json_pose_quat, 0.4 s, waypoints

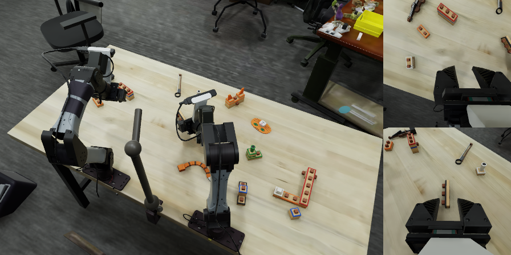R 375 68 67, 51 71 -49, 81 -58 -1, 51. L 218 325 215, 47 17 -87, 34 -94 -1, 51. Camera -382 -345 1064, 56 29 -78, 47 -88 0
{"right": {"position": [0.375, 0.068, 0.067], "rotation": [0.235, -0.768, -0.391, -0.450], "gripper": 0.051}, "left": {"position": [0.218, 0.325, 0.215], "rotation": [0.048, -0.952, -0.163, -0.255], "gripper": 0.051}}

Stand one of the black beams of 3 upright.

{"right": {"position": [0.391, 0.095, 0.031], "rotation": [0.248, -0.768, -0.393, -0.441]}, "left": {"rotation": [0.048, -0.952, -0.163, -0.254]}}
